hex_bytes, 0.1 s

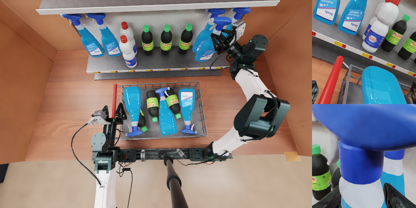R 284 470 502, -58 0 81, 81 -3 58, 42. L -221 590 175, 1 5 100, 91 -42 2, 93. Camera 792, -1 95 30, 100 1 0

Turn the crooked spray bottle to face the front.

806801802800800800FFF800800800800800800000
